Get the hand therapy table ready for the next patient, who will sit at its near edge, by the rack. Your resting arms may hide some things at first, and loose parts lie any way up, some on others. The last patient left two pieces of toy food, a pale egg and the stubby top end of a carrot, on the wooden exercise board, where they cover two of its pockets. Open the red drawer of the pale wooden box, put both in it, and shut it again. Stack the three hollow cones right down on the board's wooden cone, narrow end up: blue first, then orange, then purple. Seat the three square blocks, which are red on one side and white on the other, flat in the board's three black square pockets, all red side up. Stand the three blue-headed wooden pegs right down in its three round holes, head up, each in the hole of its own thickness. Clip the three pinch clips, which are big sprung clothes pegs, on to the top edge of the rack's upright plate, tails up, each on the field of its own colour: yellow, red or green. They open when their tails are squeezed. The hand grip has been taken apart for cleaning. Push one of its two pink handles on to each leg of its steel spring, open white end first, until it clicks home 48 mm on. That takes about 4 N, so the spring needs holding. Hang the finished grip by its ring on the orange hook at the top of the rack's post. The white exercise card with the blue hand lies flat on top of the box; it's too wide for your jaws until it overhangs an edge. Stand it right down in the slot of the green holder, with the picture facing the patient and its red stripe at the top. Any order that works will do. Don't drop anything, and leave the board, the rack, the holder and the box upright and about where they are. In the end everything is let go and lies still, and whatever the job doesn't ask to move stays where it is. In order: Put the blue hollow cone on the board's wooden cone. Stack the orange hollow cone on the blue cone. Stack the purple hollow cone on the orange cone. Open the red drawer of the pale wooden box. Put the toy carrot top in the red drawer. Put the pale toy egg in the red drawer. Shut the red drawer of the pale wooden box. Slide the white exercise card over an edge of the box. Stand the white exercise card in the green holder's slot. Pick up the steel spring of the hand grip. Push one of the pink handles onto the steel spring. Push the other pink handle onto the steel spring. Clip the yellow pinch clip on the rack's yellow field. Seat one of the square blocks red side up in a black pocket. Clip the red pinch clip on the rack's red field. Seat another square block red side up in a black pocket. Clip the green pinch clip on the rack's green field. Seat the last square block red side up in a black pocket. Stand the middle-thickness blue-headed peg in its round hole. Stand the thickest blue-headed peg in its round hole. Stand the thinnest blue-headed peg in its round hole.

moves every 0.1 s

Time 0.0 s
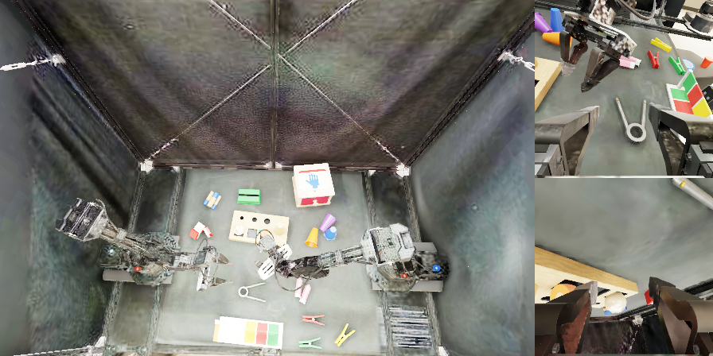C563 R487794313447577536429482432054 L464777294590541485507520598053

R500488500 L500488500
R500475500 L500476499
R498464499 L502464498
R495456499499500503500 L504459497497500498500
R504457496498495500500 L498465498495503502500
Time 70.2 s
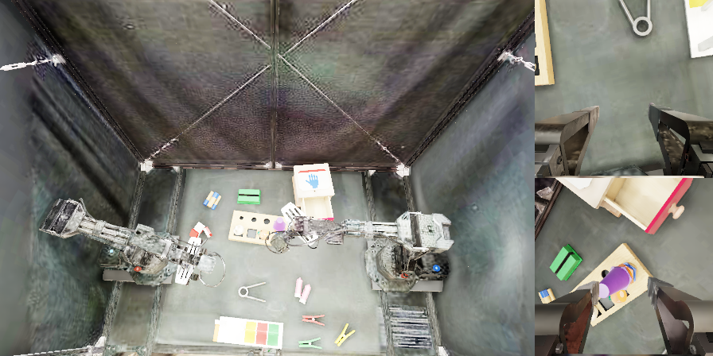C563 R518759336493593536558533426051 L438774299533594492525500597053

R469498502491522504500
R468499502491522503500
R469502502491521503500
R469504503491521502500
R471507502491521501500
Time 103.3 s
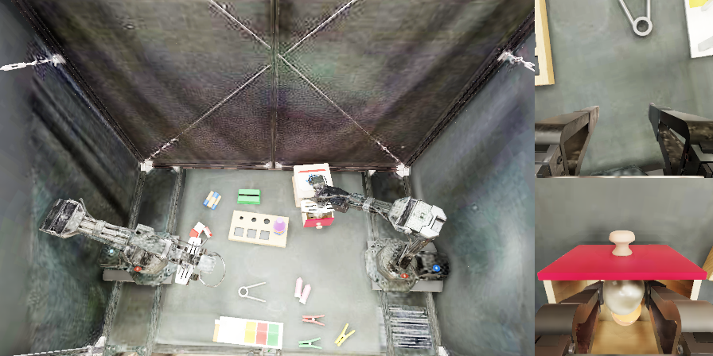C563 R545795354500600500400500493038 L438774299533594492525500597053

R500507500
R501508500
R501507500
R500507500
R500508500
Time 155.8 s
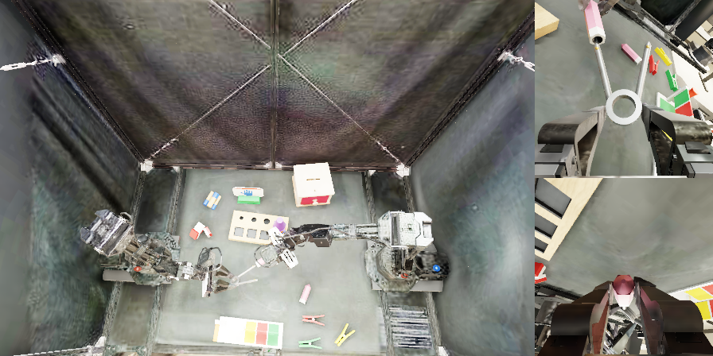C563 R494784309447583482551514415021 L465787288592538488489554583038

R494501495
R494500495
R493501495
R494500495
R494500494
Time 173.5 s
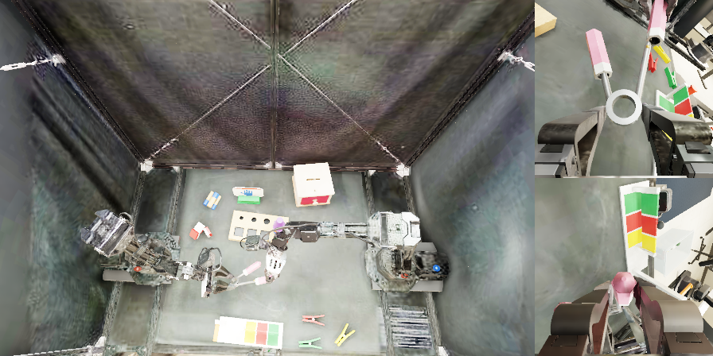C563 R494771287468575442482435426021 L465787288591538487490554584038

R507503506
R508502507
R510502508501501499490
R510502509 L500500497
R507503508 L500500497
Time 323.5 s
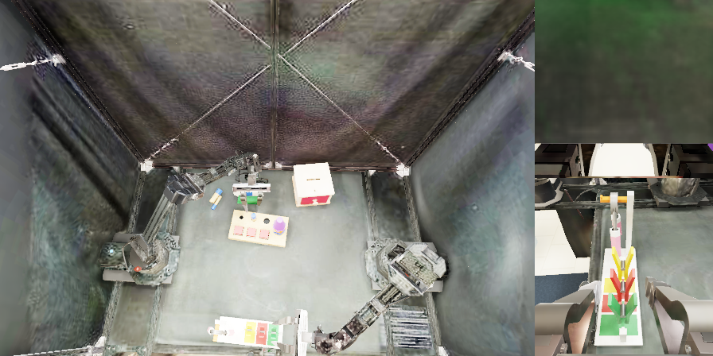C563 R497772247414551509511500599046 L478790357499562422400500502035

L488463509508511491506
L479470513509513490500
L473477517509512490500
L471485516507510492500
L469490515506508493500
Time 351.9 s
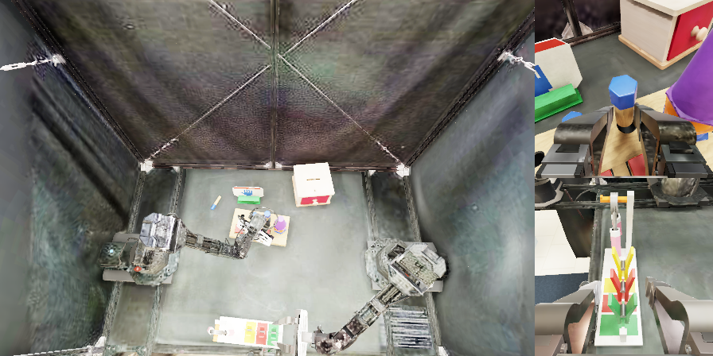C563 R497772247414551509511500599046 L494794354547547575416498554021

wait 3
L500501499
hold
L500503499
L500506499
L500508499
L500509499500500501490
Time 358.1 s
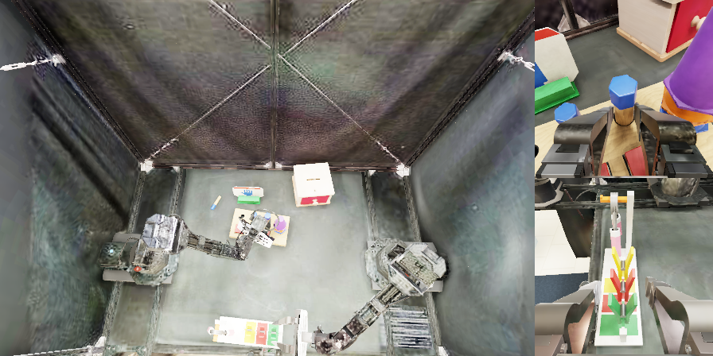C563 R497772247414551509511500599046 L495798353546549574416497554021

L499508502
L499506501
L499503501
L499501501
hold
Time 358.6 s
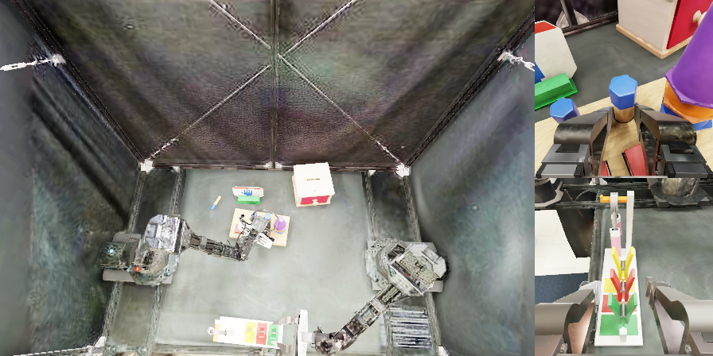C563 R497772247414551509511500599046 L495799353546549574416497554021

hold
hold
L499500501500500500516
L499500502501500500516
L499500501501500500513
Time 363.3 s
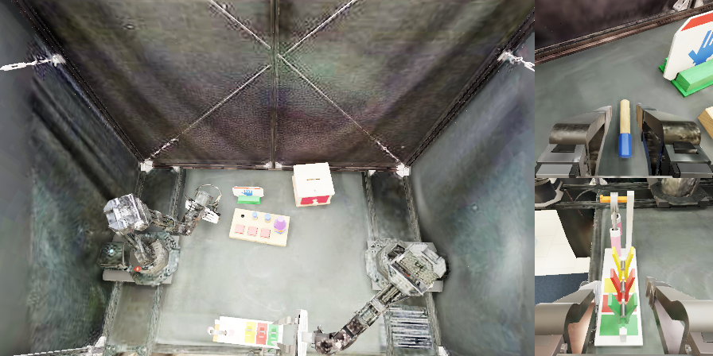C563 R497772247414551509511500599046 L439801377540554575412498548026

L496506498
L496504498
L496504498
L497504498
L497504498
L498503499
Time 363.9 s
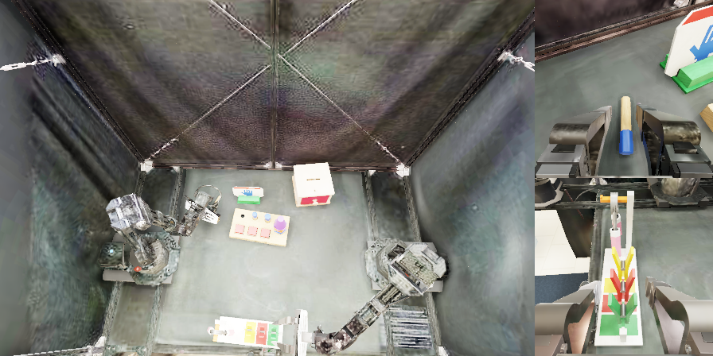C563 R497772247414551509511500599046 L439802377539554574412498548026

L498502500
L499501499
hold
hold
hold
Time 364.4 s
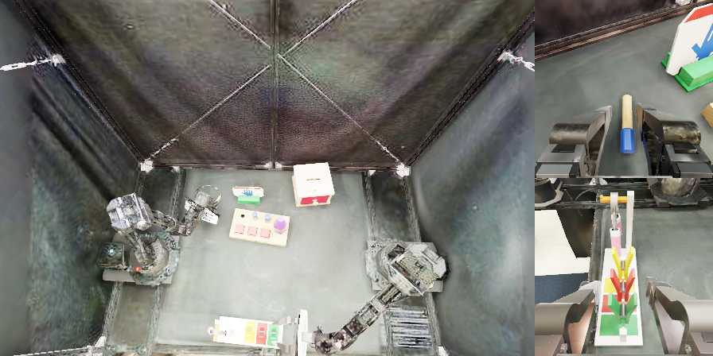C563 R497772247414551509511500599046 L438802377539555574412498548026

hold
L500503500
L500506500
L500506500
L500505501501500498500
L500506500
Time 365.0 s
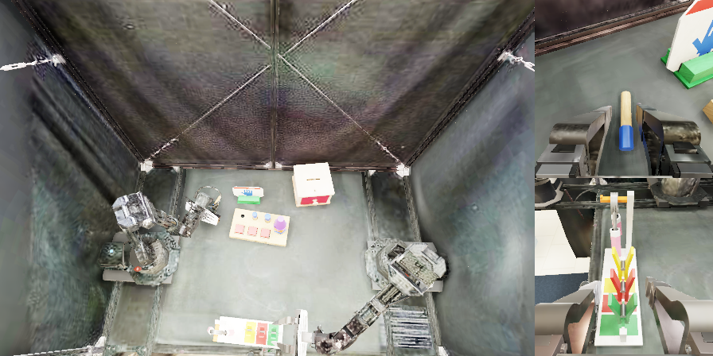C563 R497772247414551509511500599046 L438804377539554574412499548026

L500505501
L500506501
L500507501501500499500
L500505501
L500502501
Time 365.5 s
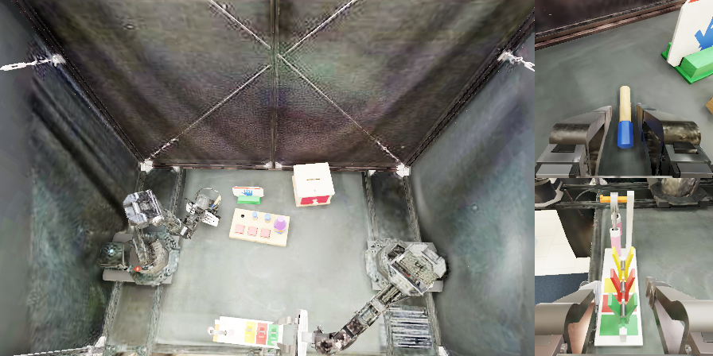C563 R497772247414551509511500599046 L439807377540553574412499548026

hold
hold
hold
hold
L500499501500500499474
L499500501500500499474
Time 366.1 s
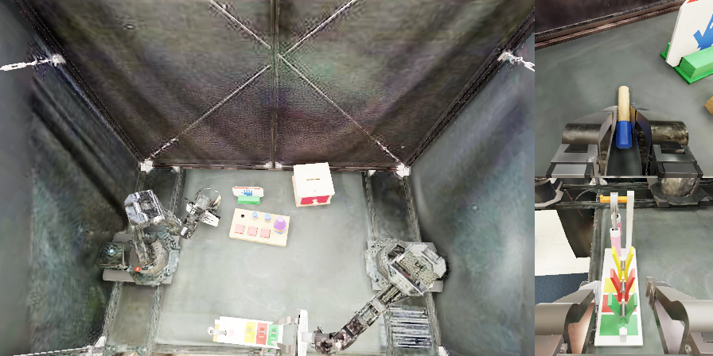C563 R497772247414551509511500599046 L439807376541553574413500549012

L498500501500500500488
L498500501500499500489
L498501500500500501489
L500500500500500500489
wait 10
L500495500
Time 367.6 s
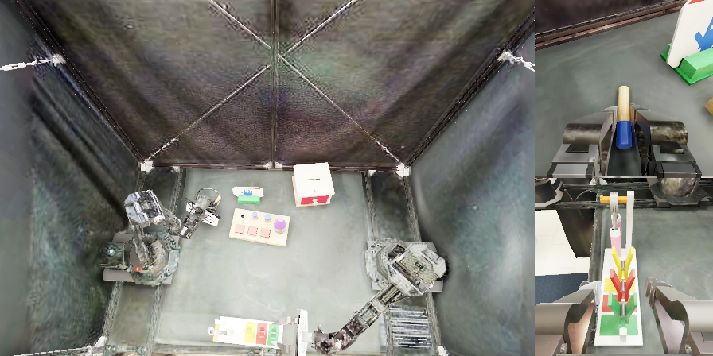C563 R497772247414551509511500599046 L439807377541553574413500548012

L500490500
L500483501
L500479501
L501480500494497495490
L503482499488495490490
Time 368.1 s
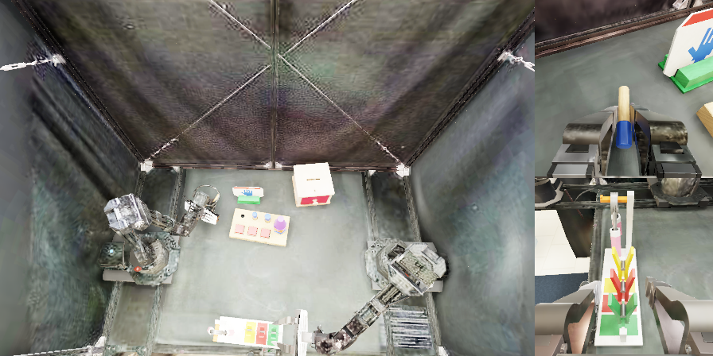C563 R497772247414551509511500599046 L438801376541555573412504547012

L506483498484495487490
L511483498482496486490
L517481498481498487490
L521480497481499489490
L524479496481501491490
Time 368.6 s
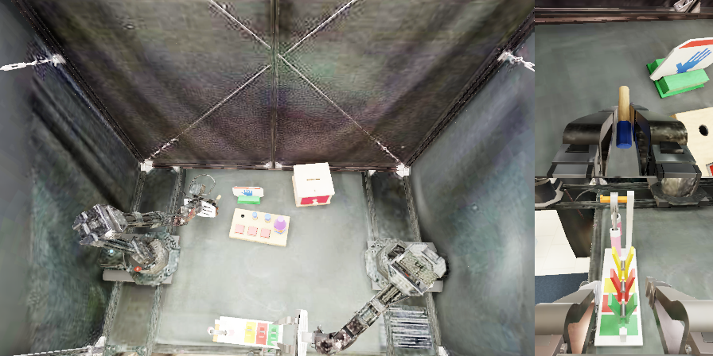C563 R497772247414551509511500599046 L441796373547568556412530536012

L528478495480502492490
L529478494480504495490
L530478493479505497490
L530479493480506500490
L530479494481507502490
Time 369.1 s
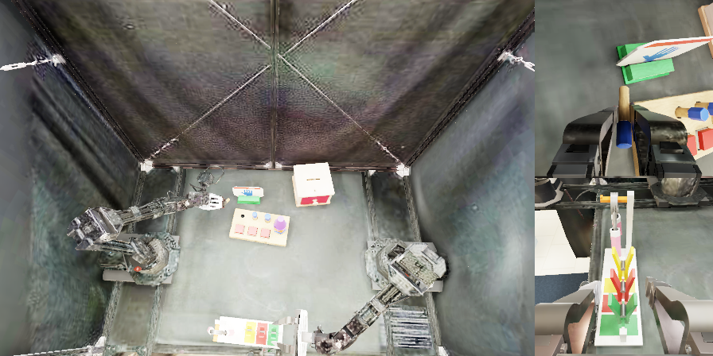C563 R497772247414551509511500599046 L452791368551582528414544527012

L529482493481508505490
L528483493481507506490
L526485494482507508490
L525485494483508509490
L524486494484508510490
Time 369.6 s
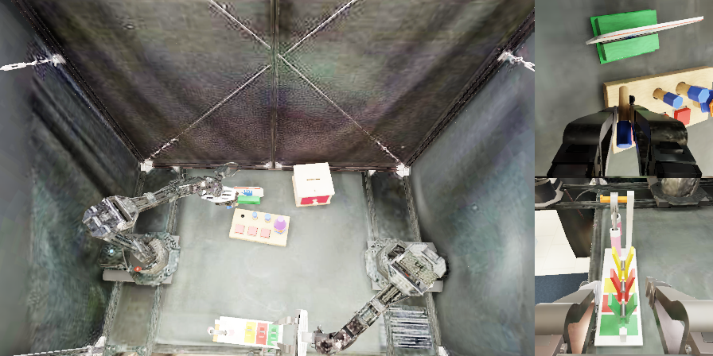C563 R497772247414551509511500599046 L460787364540592497411540522012

L523487493484508511490
L521489493485509512490
L520490493486509513490
L517491494487508514490
L515493494487507515490
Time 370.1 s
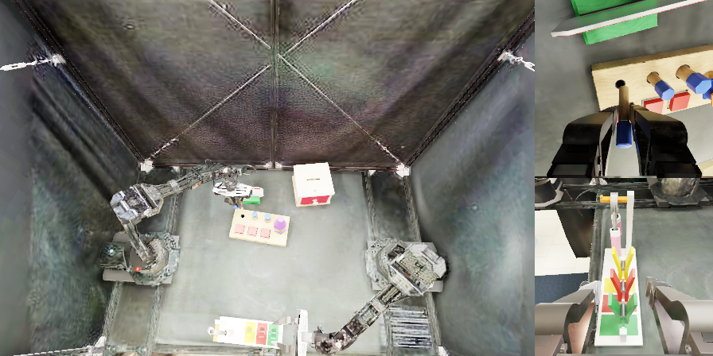C563 R497772247414551509511500599046 L466787360517594470406524523012

L512494495488507515490
L510495497489506515490
L507497497489506516490
L506499497489506517490
L504501498494504511490
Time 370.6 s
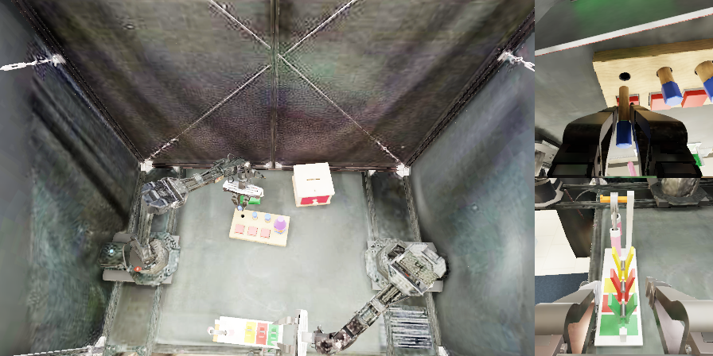C563 R497772247414551509511500599046 L467790358489587453404503528012

L504500499499502504490
L504499500
L504499501
L504499499
L502500497
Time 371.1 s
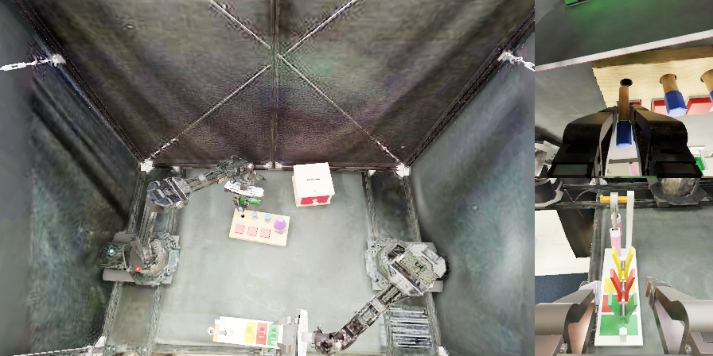C563 R497772247414551509511500599046 L467793358487587453404501528012

L501501498
L501499497
L502496498
L503495498
L502495498
L503494498
L502494498
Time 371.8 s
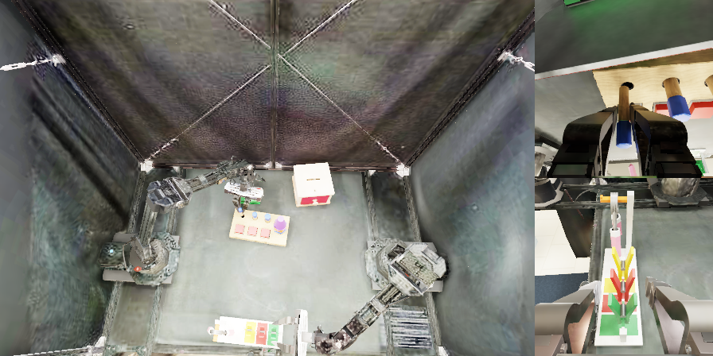C563 R497772247414551509511500599046 L467794358487587453404501528012

L503494498
L502494500
L502495500
L502495501
L502495502
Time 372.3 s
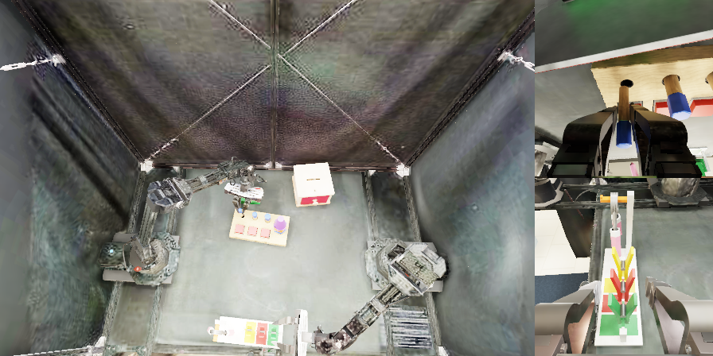C563 R497772247414551509511500599046 L467794357486587452404501529012

L502496502
L502497501
L502498501
L502498501
hold
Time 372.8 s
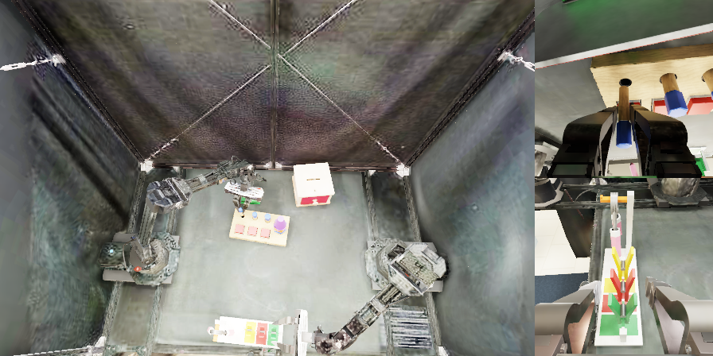C563 R497772247414551509511500599046 L467793358487587453404501529012

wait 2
L500503499
L500506499499500499490
L500508498
L499509497
L497508497
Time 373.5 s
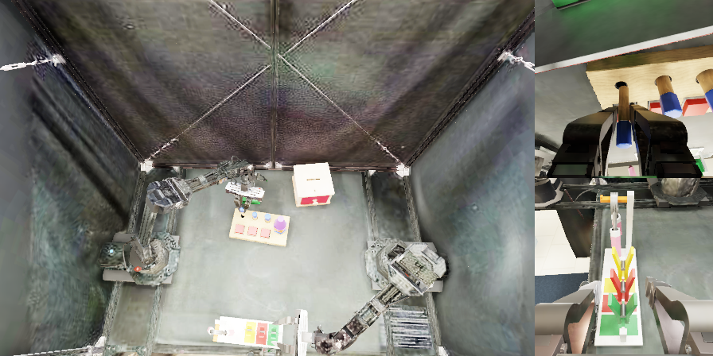C563 R497772247414551509511500599046 L469793358489588454404504529012

L496507497
L495507496
L496507497
L496506497
L498505499
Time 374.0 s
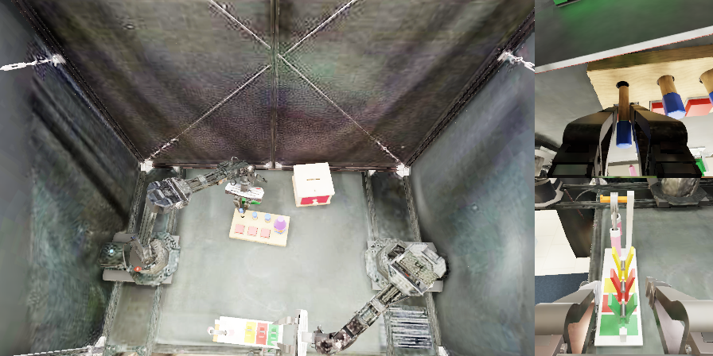C563 R497772247414551509511500599046 L468794357489588453404503529012

L498504499
L499503499
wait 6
L499501501
hold
L500504502
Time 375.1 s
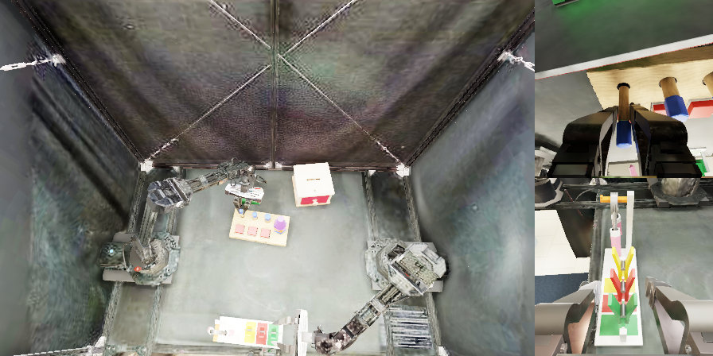C563 R497772247414551509511500599046 L468795357488587452404503529012

L500506501
L499507500
L500507500
L500508501500500501490
L500506501
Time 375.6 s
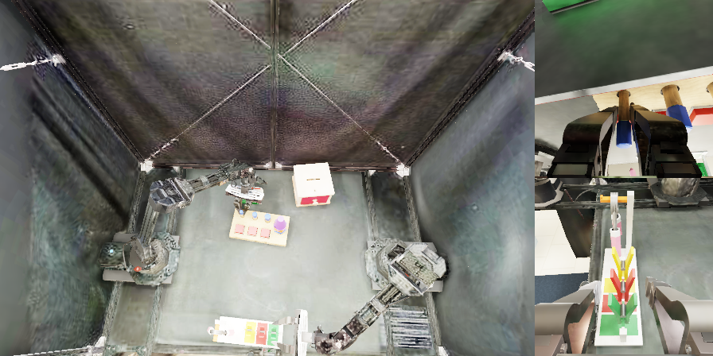C563 R497772247414551509511500599046 L468798357487587452404502529012

L500507501
L500507501500500501490
L500506501
L500504501
L500502501
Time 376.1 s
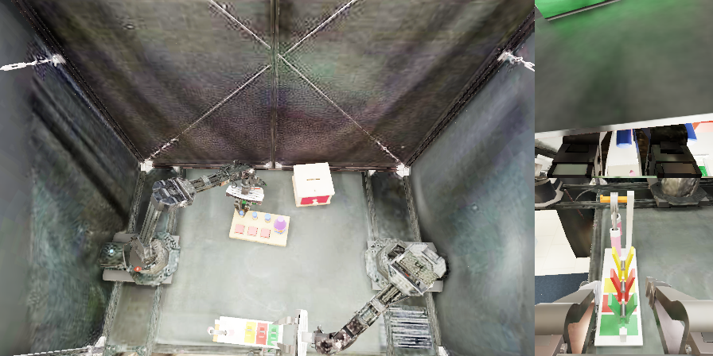C563 R497772247414551509511500599046 L468801357487587452404501529012

hold
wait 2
R506495499 L500500501500500500516
R512492498 L501500501500500500516
R520485496 L501494502500500500513
R526482496 L502487503
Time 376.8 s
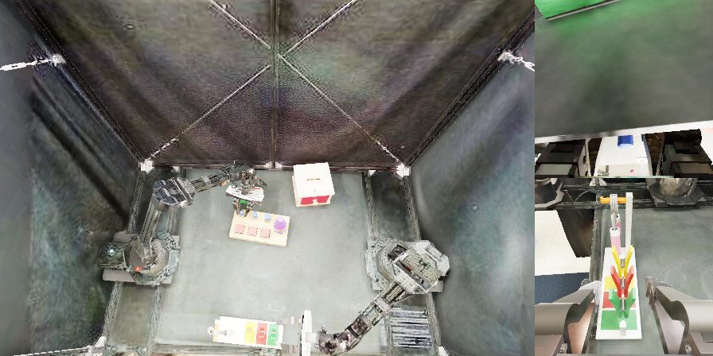C563 R501770247414551510512500599046 L467800357486586451404501529027

R528480496 L502474505
R529480496 L503463507
R519488499 L501461502505505494500
R509494500 L499463498508510488500
R504500501 L493468486510514486500
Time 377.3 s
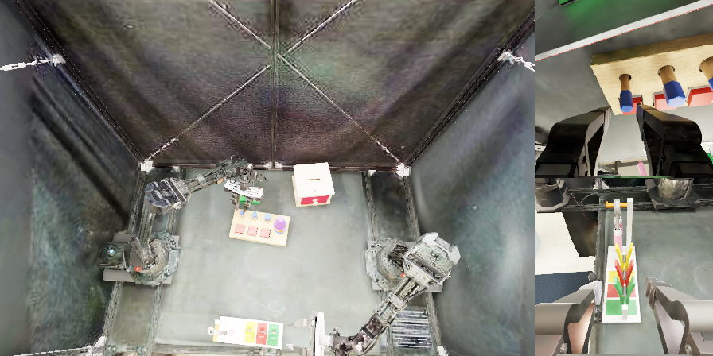C563 R509764246414550509511501599046 L467789357488589456407506538027

R502500501 L488473474510515486500
R502500500 L485476467509514487500
L483479464508513488500
L485484469506511491500
L485486469506510491500
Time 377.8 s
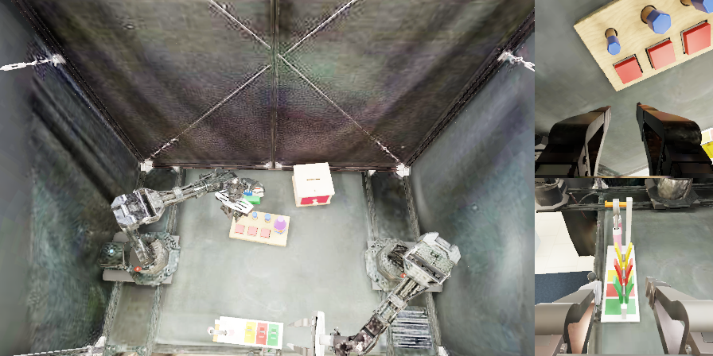C563 R509764246414551510511501599046 L460781344496595468419515557027

L483487467506510491500
L482486464506510491500
L482488463506510491500
L481490464505510491500
L481490464505510491500
